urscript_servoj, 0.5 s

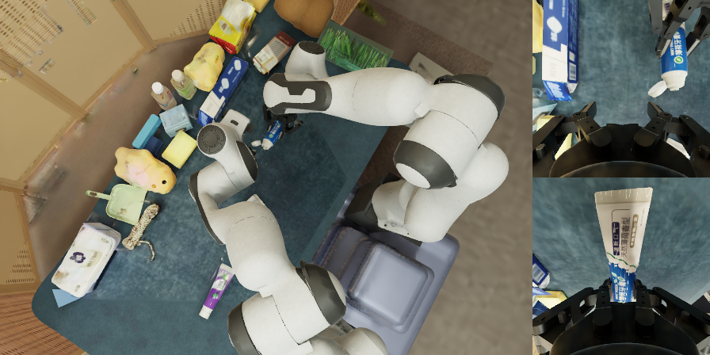R joints 7 10 -16 -140 47 134 -1, 454 -243 91, 0 49 -87, -100 2 1, 30. L joints -17 31 -18 -109 -3 147 15, 539 -140 97, 2 -23 -97, -100 -1 -1, 85. Camera 315 61 1283, 7 -13 -99, -86 -51 0
servoj([0.1153, 0.1662, -0.2805, -2.4513, 0.8139, 2.3372, -0.0111]) # right
rq_move(166) # right
servoj([-0.2913, 0.5375, -0.3143, -1.9071, -0.0508, 2.5574, 0.2600]) # left
rq_move(0) # left

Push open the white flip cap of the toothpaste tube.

servoj([0.1096, 0.1672, -0.2817, -2.4418, 0.8095, 2.3155, -0.0324]) # right
rq_move(255) # right
servoj([-0.2034, 0.3427, -0.3567, -2.0540, -0.1273, 2.4870, 0.3530]) # left
